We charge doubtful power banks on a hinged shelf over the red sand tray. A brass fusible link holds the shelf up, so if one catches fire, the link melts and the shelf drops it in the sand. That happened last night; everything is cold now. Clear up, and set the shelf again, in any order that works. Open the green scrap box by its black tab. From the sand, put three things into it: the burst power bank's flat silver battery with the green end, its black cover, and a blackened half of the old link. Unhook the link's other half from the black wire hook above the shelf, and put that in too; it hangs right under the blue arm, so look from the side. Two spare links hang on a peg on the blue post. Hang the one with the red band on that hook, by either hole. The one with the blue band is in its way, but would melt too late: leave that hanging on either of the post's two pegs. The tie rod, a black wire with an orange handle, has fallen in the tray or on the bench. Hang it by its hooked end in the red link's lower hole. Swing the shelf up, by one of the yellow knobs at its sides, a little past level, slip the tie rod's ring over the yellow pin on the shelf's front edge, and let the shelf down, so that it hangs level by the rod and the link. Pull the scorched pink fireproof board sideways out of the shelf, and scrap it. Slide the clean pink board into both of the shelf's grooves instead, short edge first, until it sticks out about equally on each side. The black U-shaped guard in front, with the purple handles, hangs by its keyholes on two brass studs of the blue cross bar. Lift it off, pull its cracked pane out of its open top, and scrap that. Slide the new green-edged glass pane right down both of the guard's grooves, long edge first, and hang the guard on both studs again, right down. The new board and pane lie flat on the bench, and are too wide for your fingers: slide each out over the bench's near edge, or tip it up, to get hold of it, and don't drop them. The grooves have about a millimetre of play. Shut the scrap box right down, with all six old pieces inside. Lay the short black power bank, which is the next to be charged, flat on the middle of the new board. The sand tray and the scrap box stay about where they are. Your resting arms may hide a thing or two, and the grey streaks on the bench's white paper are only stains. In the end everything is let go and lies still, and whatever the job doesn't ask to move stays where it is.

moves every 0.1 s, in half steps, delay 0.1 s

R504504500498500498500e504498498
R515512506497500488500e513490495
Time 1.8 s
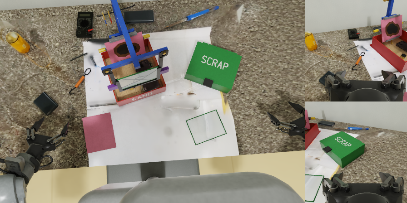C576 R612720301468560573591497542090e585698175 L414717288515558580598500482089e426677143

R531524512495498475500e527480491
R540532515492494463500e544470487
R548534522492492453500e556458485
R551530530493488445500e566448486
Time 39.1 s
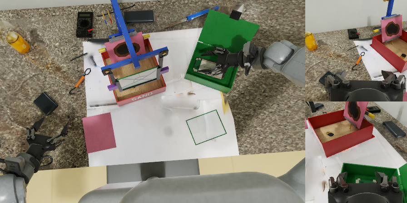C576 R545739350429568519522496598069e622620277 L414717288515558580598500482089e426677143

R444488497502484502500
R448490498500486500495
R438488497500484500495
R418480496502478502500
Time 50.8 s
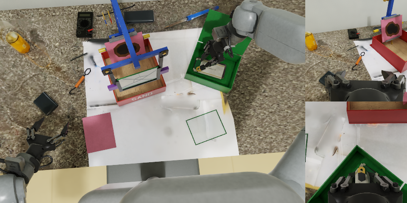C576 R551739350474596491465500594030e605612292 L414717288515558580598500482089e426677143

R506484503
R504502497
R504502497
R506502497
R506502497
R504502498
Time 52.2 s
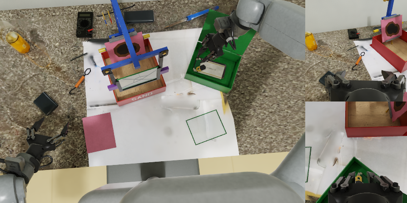C576 R543728350463592488468499595030e606610290 L414717288515558580598500482089e426677143

R414432512492502529500
R412430510492502529500
R410430511492502529500
R412432510492502529500
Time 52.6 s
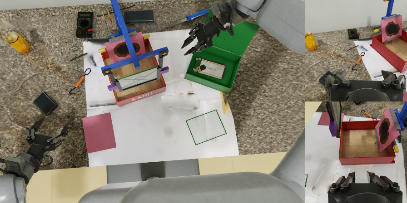C576 R526714352444581484470498595030e605612291 L414717288515558580598500482089e426677143

R412432510492502531505
R412432508492502531505
R412434508490502529500
R410432507490502529500
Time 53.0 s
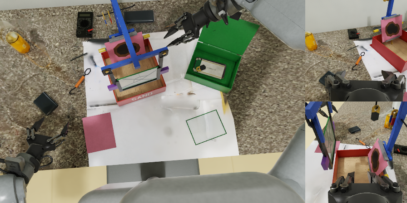C576 R508699354427566481473498596034e602615294 L414717288515558580598500482089e426677143

R408432507492502529500
R411432505492500531500
R411432505490500531500
R410434507490502529500
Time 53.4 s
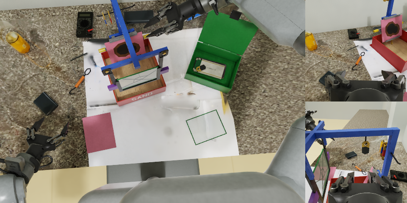C576 R491684356415547478475498597035e598618297 L414717288515558580598500482089e426677143

R443464501496500518500
R478492499
hold
hold
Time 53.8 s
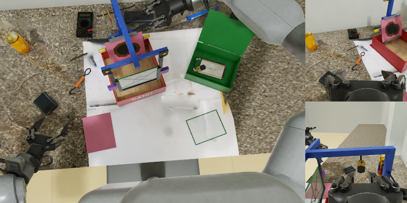C576 R482678356410538478475499597035e595621299 L414717288515558580598500482089e426677143

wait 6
R488504497500502500500
R476510495
R471514488498502500500
R469516488
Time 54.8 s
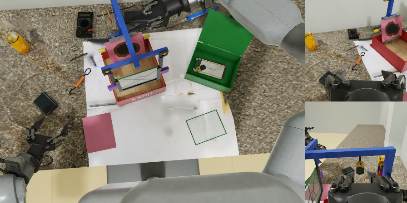C576 R479679356410537479477498597035e594622299 L414717288515558580598500482089e426677143

R473514489498502500500
R475514491500504500500
R483510492
R491508493
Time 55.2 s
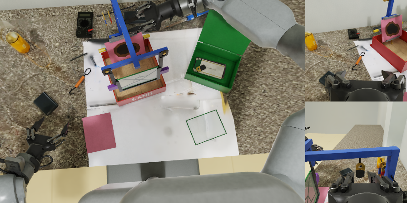C576 R473681355409537481479498598035e593622300 L414717288515558580598500482089e426677143

R498504498
R500504498
R502502500498500498494
R502502500498500498494
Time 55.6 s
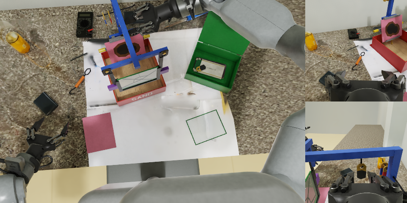C576 R473682354409537481479499598034e593622300 L414717288515558580598500482089e426677143

R502502500500500500487
R500500500500500500487
R502500500500500500487
R502502500500500500488
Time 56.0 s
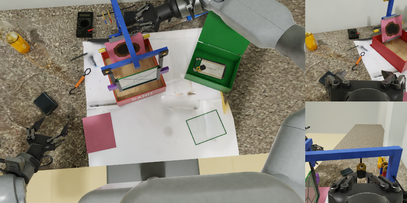C576 R473682354409537481479499598022e593622300 L414717288515558580598500482089e426677143

R502502500500500500494
R502502500500500500494
R508498501504498484494
R516496504510496469504
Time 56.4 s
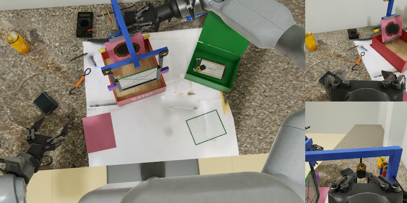C576 R473682354410540481478499598022e592619300 L414717288515558580598500482089e426677143

R519492506513496463500
R519490506512496465500
R517488506509496475500
R517484506508498481500
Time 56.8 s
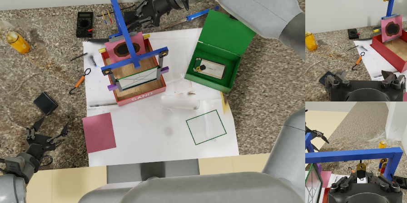C576 R476681355421559482475497597022e590611300 L414717288515558580598500482089e426677143

R517488506503500490500
R515488506
R513494506
R509494505
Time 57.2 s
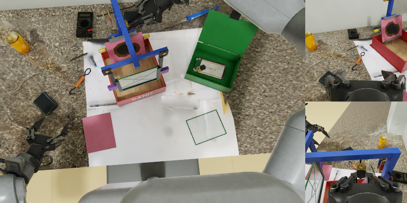C576 R479679356425564482474497597022e589607299 L414717288515558580598500482089e426677143

R510494503
R511494505
R513494506
R513496506
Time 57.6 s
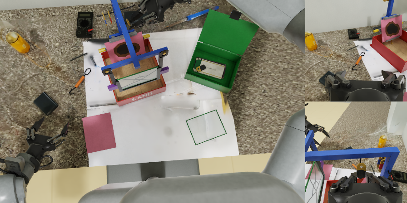C576 R480679357425564482474497597022e589607299 L414717288515558580598500482089e426677143

R511496505
R507496505
R504496502
R504498500
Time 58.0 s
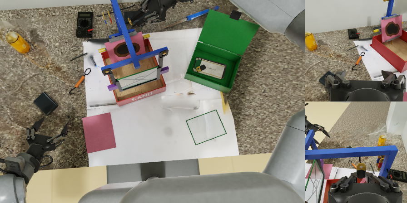C576 R481678357425564482475497597022e590607298 L414717288515558580598500482089e426677143

R504498500
R504498502
R504496502
R502496502
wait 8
R525520497500498496500
R549538492503496492500
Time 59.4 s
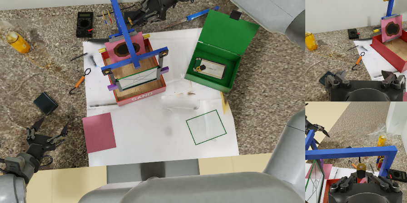C576 R482679357425564482474497597022e590607298 L414717288515558580598500482089e426677143

R561548491501496492500
R560548489501496494500
R558550491501496494500
R558552489499496494500
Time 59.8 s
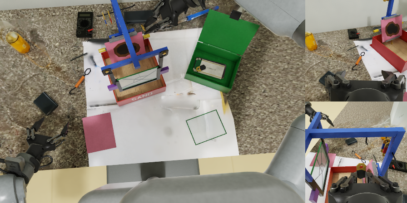C576 R493687356429568481471496596022e594608297 L414717288515558580598500482089e426677143

R558552489499494494500
R560552489501494492500
R560552491501496492500
R558550489501496494500
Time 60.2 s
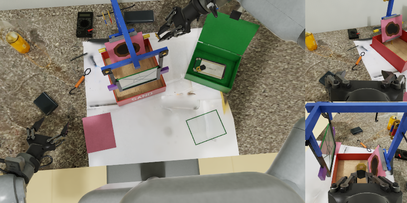C576 R506697354434572479467497594022e598610295 L414717288515558580598500482089e426677143

R558552489499496494500
R558552489499496492500
R558552489501494492500
R558552489501494494500
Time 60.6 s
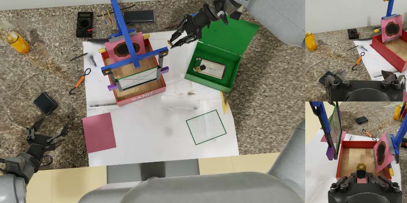C576 R516706352438575477463498593022e600612294 L414717288515558580598500482089e426677143

R560552489499496494500e504506498
R560552489499496492500e502504498
R560552489501496492500
R556548491501494494500
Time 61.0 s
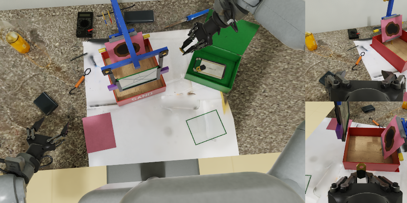C576 R527715350443578475460499591022e601614294 L414717288515558580598500482089e426677143

R560552489501496492500
R560552487501496492500
R556550487501496494500
R555556482501496492500
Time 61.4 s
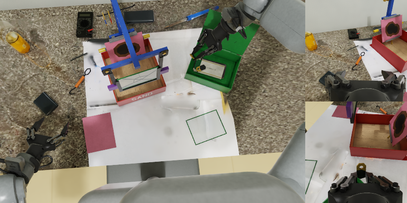C576 R539724348448581474456500590022e603616293 L414717288515558580598500482089e426677143

R553556480503496492500e506506497
R547554475503496494500
R548556472503496492500
R544556469505496493500
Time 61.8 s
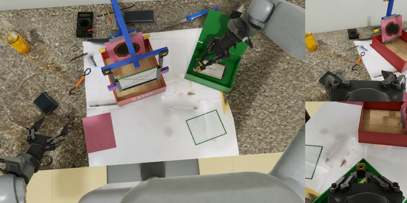C576 R549735345453585475453500588022e605618292 L414717288515558580598500482089e426677143

R543556465505496493500
R536558466505496495500
R532560470504498497500
R519554478
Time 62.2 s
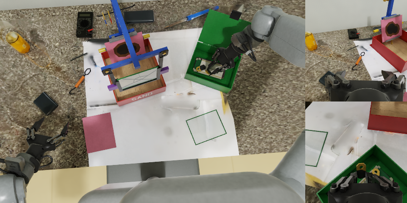C576 R557745340458588478451498587022e608619290 L414717288515558580598500482089e426677143

R508544487
R498528496
R496518498
R494508499e504516498
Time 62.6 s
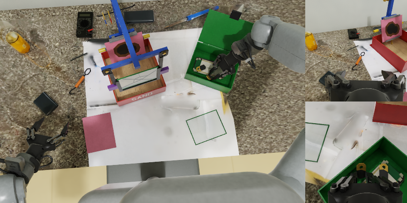C576 R559752338459588478451499587022e609622290 L414717288515558580598500482089e426677143

R496504500e506512497
R496502498500500500514
R500502496498500500510
R498502496498498500507
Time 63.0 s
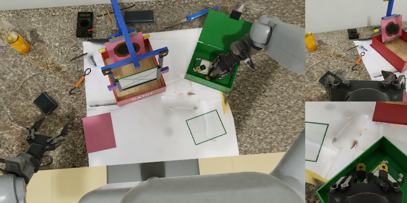C576 R559753338459589478451499587027e609624290 L414717288515558580598500482089e426677143

R496502500
R494502497
R496502498
R500472500
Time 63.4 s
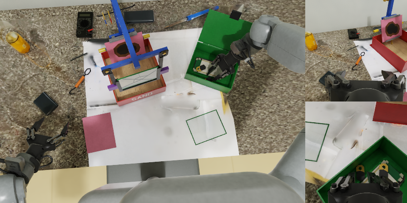C576 R559753338459589478451499587031e609623290 L414717288515558580598500482089e426677143

R504444502
R507424511
R509424511
R505454507
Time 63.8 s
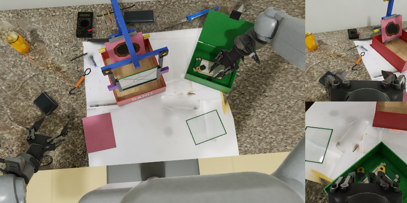C576 R561741339460589477450500587031e611619288 L414717288515558580598500482089e426677143

R500484504e511498489
Re509506493
R496502498
R498502496
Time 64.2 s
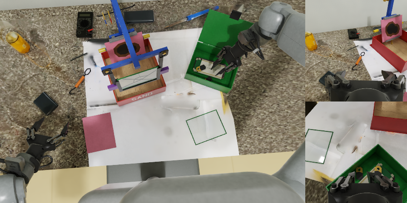C576 R561738340459589478450499587031e613617286 L414717288515558580598500482089e425677144

R498502496
R498502496
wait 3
L511490526502510498494
L524478551504520497494
L526472566504524497495
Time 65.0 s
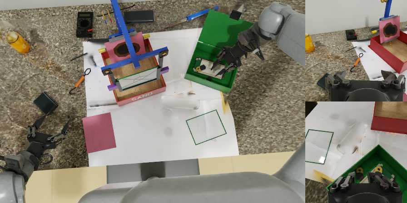C576 R561739339459588477450499587031e613617286 L417714293521556580597499475085e419678147

L517484542502514498500e421490537
L517484542502514498493e415478538
L524484549502520498493
L525476563504522498494
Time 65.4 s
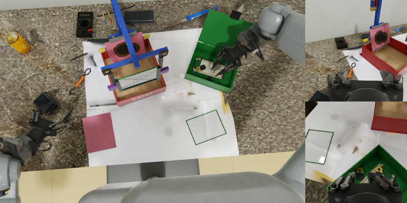C576 R561739339459588477450499587031e613617286 L422710303532554578593498463079e403677157

L517486542502514498500e431480550
L517484542502516498493e425464551
L522484549502520498493
L525476563504522498495
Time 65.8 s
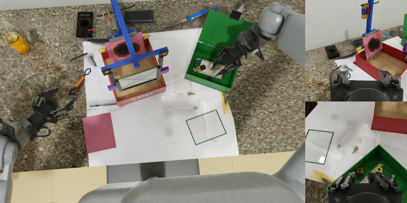C576 R561739339459588477450499587031e613617286 L426707311542552574588497453074e389674168

L517486542502516498500e440462559
L515484542502516498493e436444563
L522486551502520498493
L524478565504522498495
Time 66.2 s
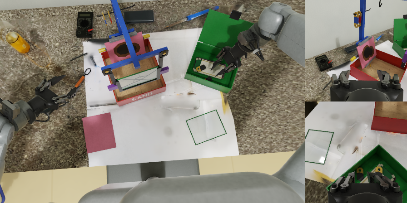C576 R561739339459588477450499587031e613617286 L431702321553549569581497441068e377667183

L513486542502514498500
L513486542502514498493e462442568
L524482553502520496493e463444588
L518476567504522500494
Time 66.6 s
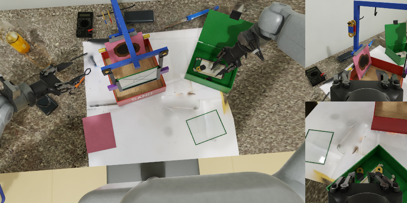C576 R561739339459588477450499587031e613617286 L437698332564546561570497429060e368660200

L511486544502512498500
L515482546504512497492
L522480555504520498493
L526470570504522497495
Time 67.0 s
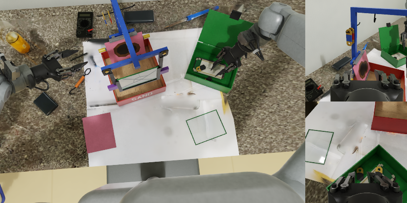C576 R561739339459588477450499587031e613617286 L440695340571545555562497422055e368663213

L512478550502512496500
L512482548502512496493
L520480555502518496493
L527470564504520497494
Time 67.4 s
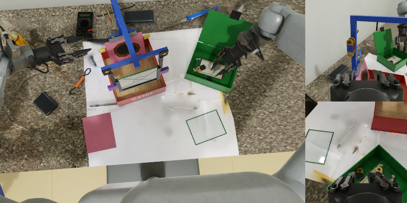C576 R561739339459588477450499587031e613617286 L446690352579541545550498413047e374671231

L512480548504514498500
L509486539502510498493
L510490535502510498493
L512486534502510496495
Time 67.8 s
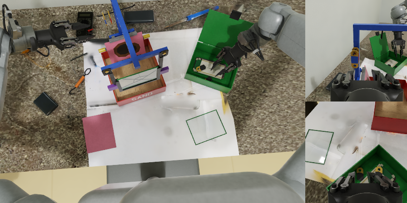C576 R561739339459588477450499587031e613617286 L448687359583540538542499409042e379672243

L507490527500508498500
L505492523500506498500
L506492519502506498500
L504496515e502482520
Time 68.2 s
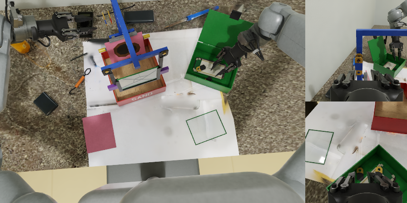C576 R561739339459588477450499587031e613617286 L450685364586538534537499407039e382671252

L503496512500504500500e498480516
L501498510
L503496512502504500500
L507496511
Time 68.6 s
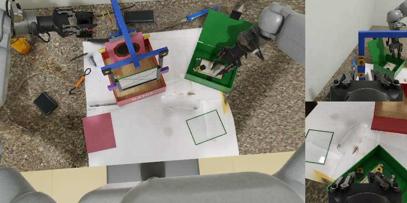C576 R561739339459588477450499587031e613617286 L451684366587538532534500406039e383669255

L503496508
hold
Le496490502
Le496490502
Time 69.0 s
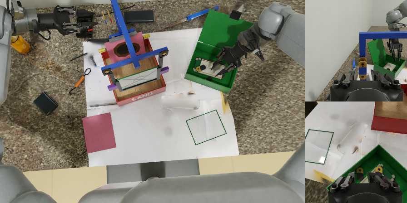C576 R561739339459588477450499587031e613617286 L452683367588537531533500406039e384668257

hold
hold
hold
L513506508
L529514514
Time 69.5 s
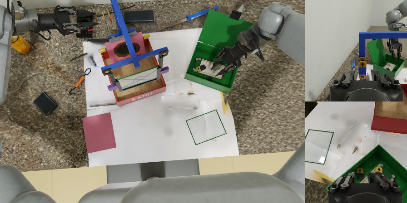C576 R561739339459588477450499587031e613617286 L452684368587537531533500406039e384668257

L539518513500502500495
L535516510500502500495
L521510509
L514504504
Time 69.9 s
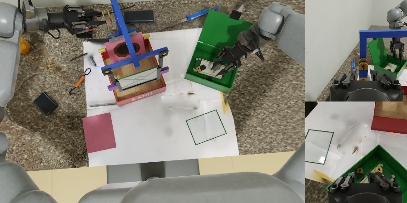C576 R561739339459588477450499587031e613617286 L459687370588537530533500405035e386669260

L506502503
hold
L502500500500500500494
L502500500500500500494
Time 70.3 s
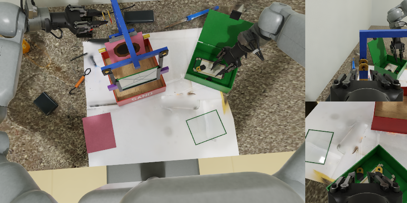C576 R561739339459588477450499587031e613617286 L459687370588537531533501405033e387669260

L502500500500500500487
L502500500500500500487
L502500500500500500487
L502500500500500500488
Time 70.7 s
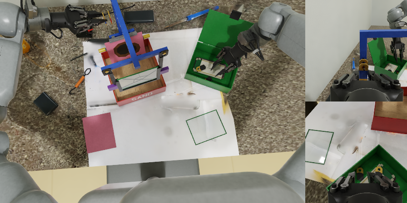C576 R561739339459588477450499587031e613617286 L459687370588537531533501406022e387669260

L502500500500500500494
L500500498500500500494
L498498498498500502494
L494496497498500502504
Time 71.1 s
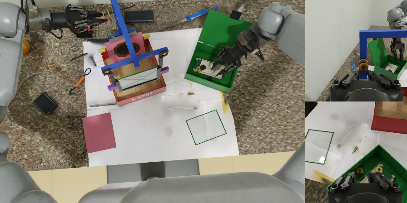C576 R561739339459588477450499587031e613618286 L459687370587538531533501406022e387669260

L487496494497500508500e484476500
L481498494494500513500e482466500
L481494494494500519500
L483494492493500521500
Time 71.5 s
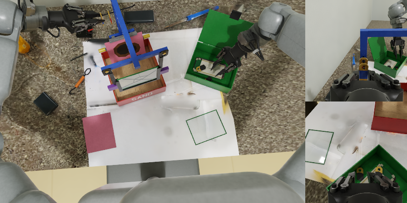C576 R561739339459588477450499587031e613618286 L457687370585544530533500406022e384665260

L483492492496502520500
L483490492496502516500
L491494495497500508500
L490494497
